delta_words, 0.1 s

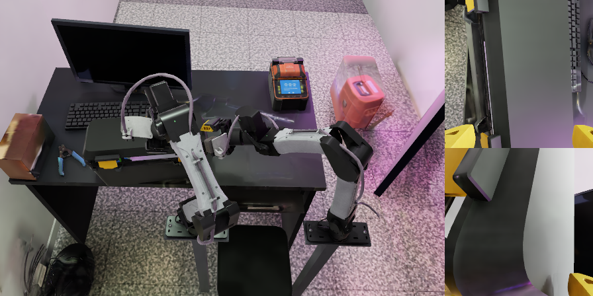R -51 960 713, -89 38 24, -21 -82 53, 56. L -197 811 616, -46 78 42, -3 -48 87, 59. Camera 1143, 0 82 57, 100 0 0

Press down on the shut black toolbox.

R right 19 down 1 near 14 tipaway 4 ccw 3 tipright 1 close 1 L right 0 tipaway 0 open 1
